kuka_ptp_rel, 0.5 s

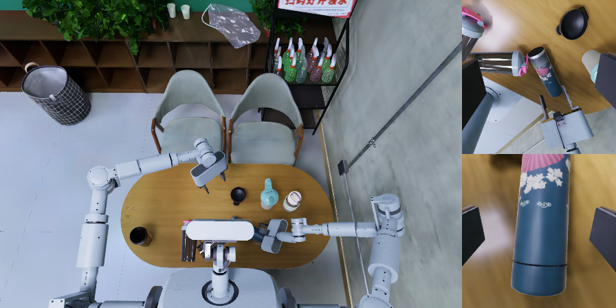R joints 16 59 -25 -98 33 30 32, 347 -165 98, 23 47 -85, 92 -39 3, 88. L joints -53 88 17 -72 -112 74 -105, 509 53 367, -12 -12 -99, 65 -76 1, 87. Camera 65 -22 1526, 46 0 -89, 1 -100 0

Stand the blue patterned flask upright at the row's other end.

R: PTP_REL {A1 -1.15, A2 -0.50, A3 1.10, A4 1.31, A5 0.80, A6 -1.15, A7 0.41}
L: GRIP(87.6)
